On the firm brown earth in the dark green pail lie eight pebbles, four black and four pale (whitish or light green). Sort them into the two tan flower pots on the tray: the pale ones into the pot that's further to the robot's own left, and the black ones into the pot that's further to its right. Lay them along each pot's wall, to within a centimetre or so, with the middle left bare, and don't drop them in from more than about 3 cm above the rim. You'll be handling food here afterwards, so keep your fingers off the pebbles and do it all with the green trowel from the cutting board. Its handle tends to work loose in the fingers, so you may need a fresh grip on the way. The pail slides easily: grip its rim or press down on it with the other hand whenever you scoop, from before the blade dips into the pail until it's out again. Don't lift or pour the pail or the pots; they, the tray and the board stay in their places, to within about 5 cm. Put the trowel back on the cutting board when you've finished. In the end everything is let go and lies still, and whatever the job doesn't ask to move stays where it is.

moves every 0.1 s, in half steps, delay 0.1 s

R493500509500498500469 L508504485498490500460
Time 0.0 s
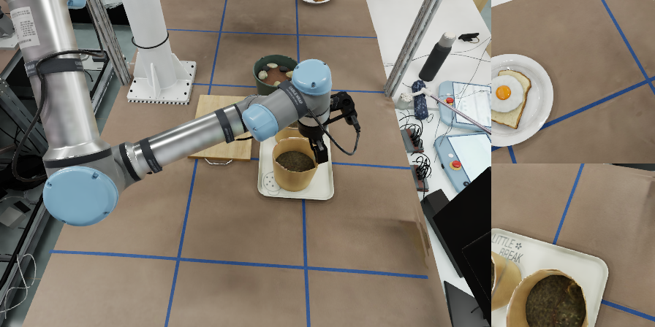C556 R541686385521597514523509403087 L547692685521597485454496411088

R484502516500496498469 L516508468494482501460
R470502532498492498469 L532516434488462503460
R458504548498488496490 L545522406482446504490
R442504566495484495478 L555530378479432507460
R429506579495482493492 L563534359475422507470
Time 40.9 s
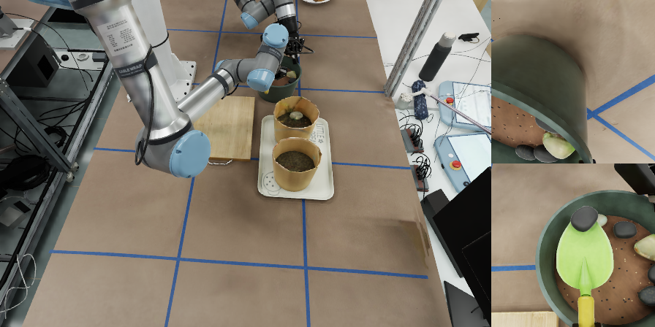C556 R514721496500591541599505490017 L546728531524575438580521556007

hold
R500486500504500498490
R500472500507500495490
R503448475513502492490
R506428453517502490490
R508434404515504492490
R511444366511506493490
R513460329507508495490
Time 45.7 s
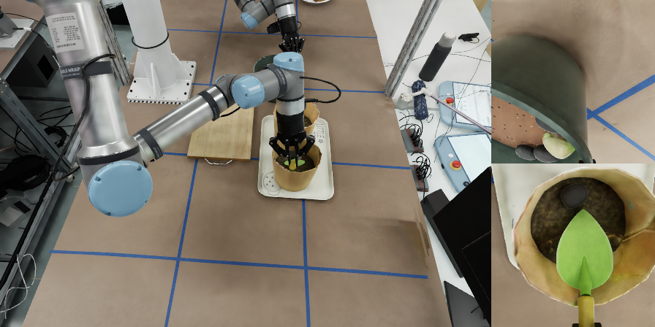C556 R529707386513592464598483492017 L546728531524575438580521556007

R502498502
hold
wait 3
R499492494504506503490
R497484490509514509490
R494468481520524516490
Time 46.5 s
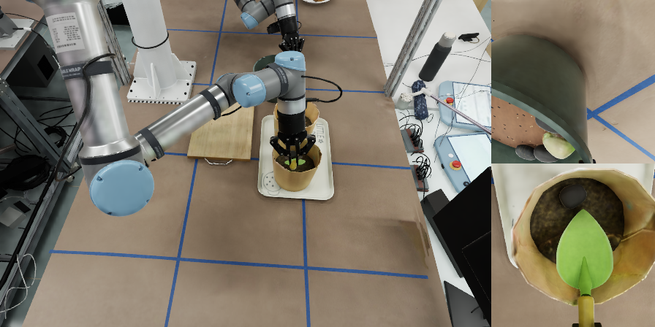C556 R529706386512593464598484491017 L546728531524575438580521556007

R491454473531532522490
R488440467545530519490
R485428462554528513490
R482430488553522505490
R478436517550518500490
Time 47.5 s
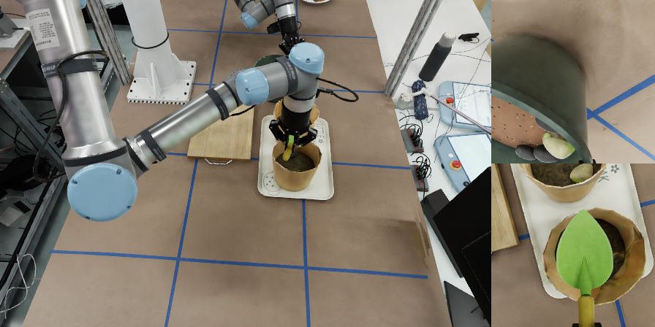C556 R524693393501600497595498468017 L546728531524575438580521556007

R467496724496504486490
R466498726494504487490
R466498728494504487490
R466498728494504487490
R466498728494504487490
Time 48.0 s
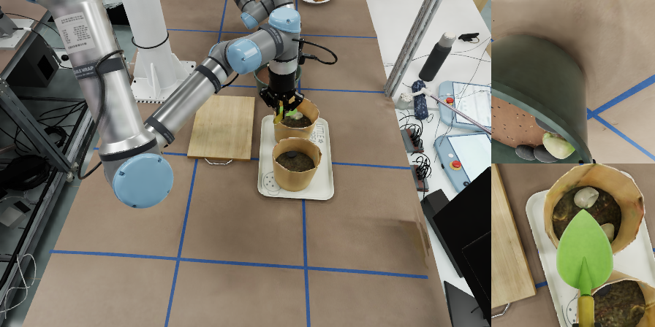C556 R520692426508600494593491466017 L546728531524575438580521556007

R466498728494504487490
R464498728494504487490
R464498728494506487490
R464498728494506487490
R466506726494506487490
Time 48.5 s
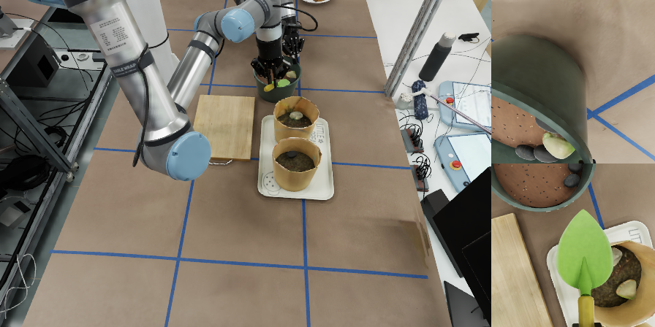C556 R515692460514598490592483464017 L546728531524575438580521556007

R466512726494504487490
R469542705497504488490
R473568685497502492490
R479580640497502494490
R485582605
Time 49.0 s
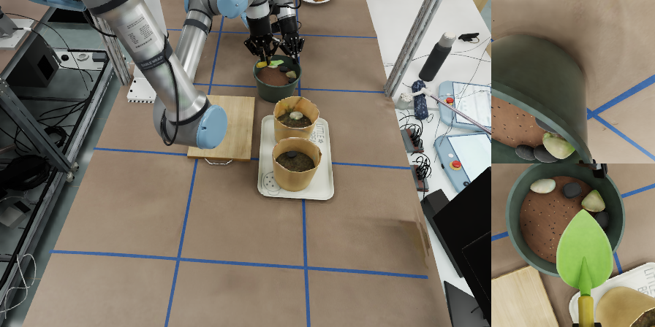C556 R511696492520597487590477462017 L546728531524575438580521556007

R488562566
R493542539
R495524521
R496512513
R497506506
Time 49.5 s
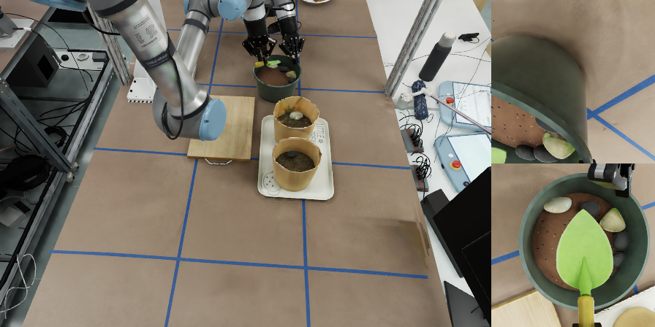C556 R510705502521597486589475462017 L546728531524575438580521556007

R497502504
R499502504
hold
hold
hold
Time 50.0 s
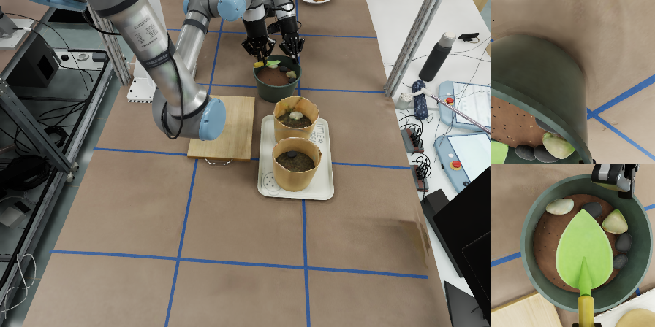C556 R510705502521597486589475462017 L546728531524575438580521556007

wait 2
R500518500
R498538500498502502490
R498562500496504502490
R498580500494506503490
R498576498494506503490
R498566498
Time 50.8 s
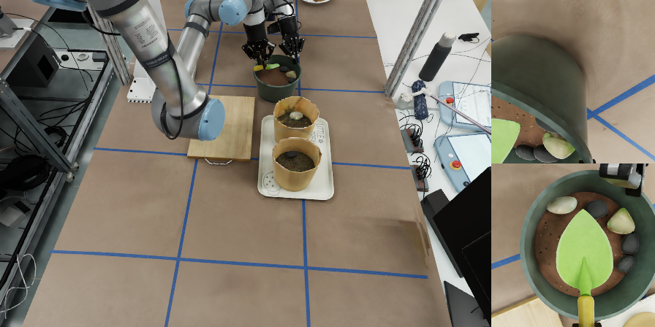C556 R510711503520597485589475461017 L546728531524575438580521556007

R495550505500502500490
R492536513504500498490
R491528521505500495490
R489522526507500495490
R489520528507500493490
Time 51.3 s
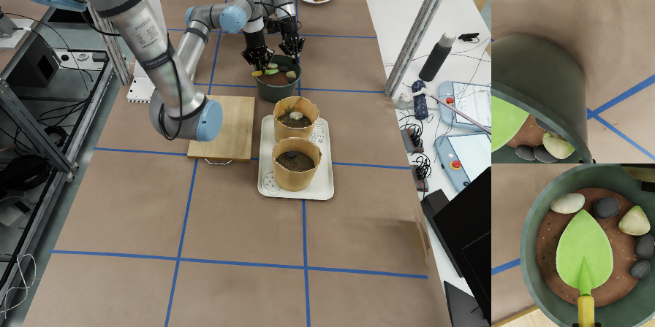C556 R509718505521597486588475460017 L546728531524575438580521556007

R488518530509500493490
R489516526507500495490
R491514523507500495490
R492512513512504502490
R492510503519508508490
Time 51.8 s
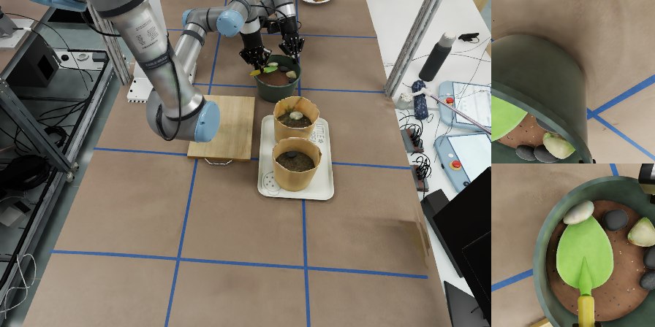C556 R507720509524597490587474459017 L546728531524575438580521556007

R491508495532514516490
R493506489543520523490
R492500487551520524490
R490496485557520523490
R493494479558514511490
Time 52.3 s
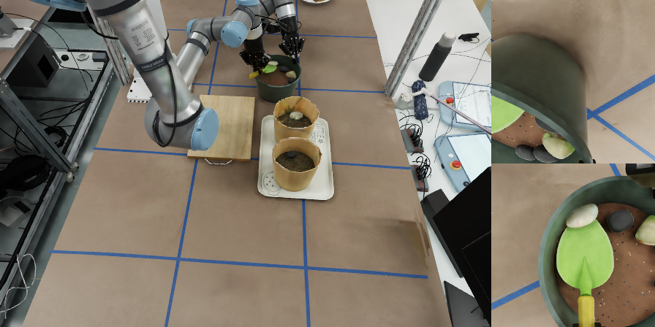C556 R506722510516599505586489449017 L546728531524575438580521556007

R495494472559510501490
R498492468549506492490
R500488466543504487490
R501488472529502488490
R501490480519502492490
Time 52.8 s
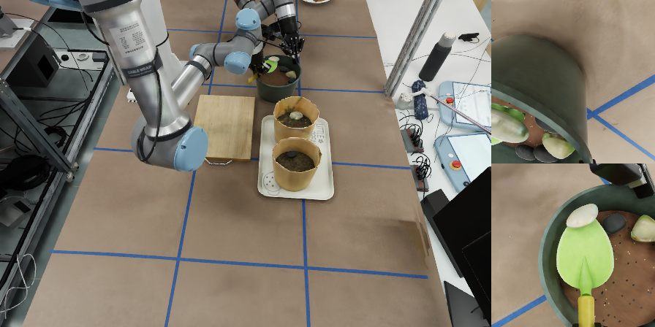C556 R505722506516594532583505444017 L546728531524575438580521556007

R502494486509500495490
R503496492
R503496494
R501496496
R501498496
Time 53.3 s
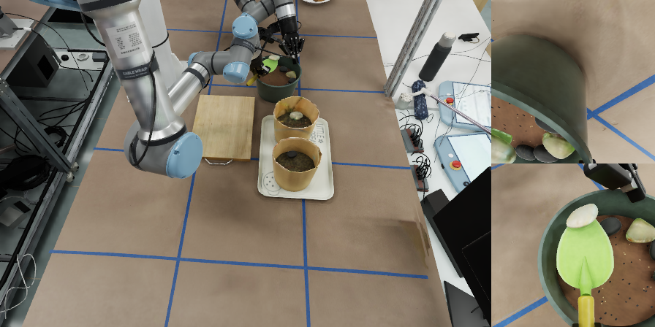C556 R505721504518591537583506445017 L546728531524575438580521556007

hold
hold
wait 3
R500486500504500498490
R502472498506500497490
R509448475511494493490
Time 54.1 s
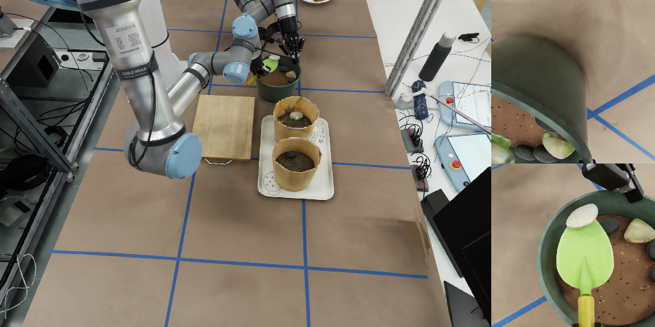C556 R505720504519591537583506445017 L546728531524575438580521556007

R518430451515486490490
R536434403513472492490
R551444361509458495490
R565460325506448497490 L500500500500500500528
R576472303504440498490 L500500500500500500528
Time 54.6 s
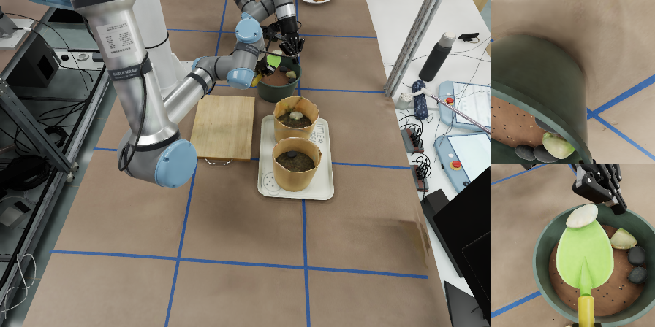C556 R509712494518588545588506454017 L546728531524575438580521556007

R583484292502436500490 L500500500500500500528
R589488289500432500490 L500500500500500500528
R591490293500432500490 L500478500500500500525
R592490297500432500490 L500454500500500500508
R593488307500432500490 L496430500500494502500
